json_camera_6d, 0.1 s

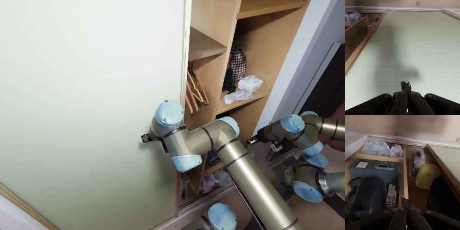R 423 148 1058, -26 37 89, -83 38 -40, 0. L -76 96 804, -23 33 92, -88 32 -34, 0. Camera 2063, 0 -73 -69
{"right": {"position": [0.423, 0.148, 1.058], "rotation": [0.493, 0.844, -0.212, -0.831, 0.384, -0.402], "gripper": 0.000}, "left": {"position": [-0.076, 0.096, 0.804], "rotation": [0.404, 0.889, -0.216, -0.884, 0.319, -0.341], "gripper": 0.000}}

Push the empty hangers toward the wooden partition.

{"right": {"position": [0.423, 0.148, 1.058], "rotation": [0.492, 0.844, -0.214, -0.832, 0.384, -0.401], "gripper": 0.000}, "left": {"position": [-0.054, 0.082, 0.818], "rotation": [0.360, 0.901, -0.241, -0.907, 0.278, -0.317], "gripper": 0.000}}
